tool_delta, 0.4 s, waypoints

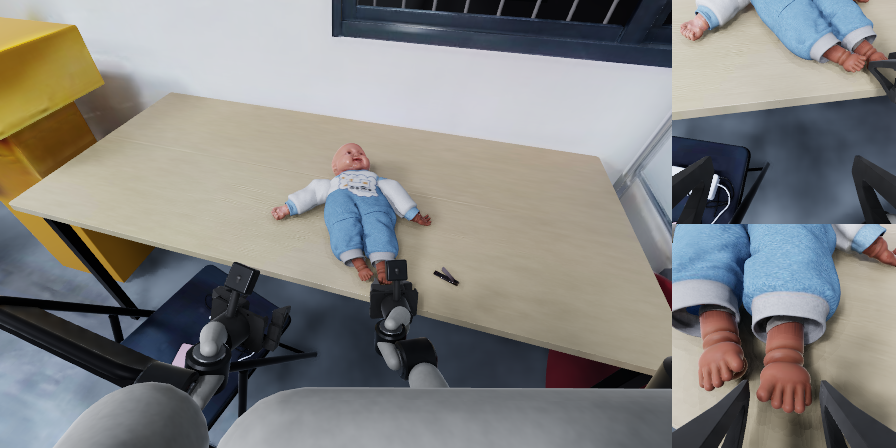R 120 663 455, -6 38 92, 100 0 7, 45. L -131 554 334, 36 51 78, 91 0 -42, 89. Base. Camera 691, 0 71 70, 100 0 0

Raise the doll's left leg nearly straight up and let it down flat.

R501497508500500500501 L499500500501499500500 B500500500
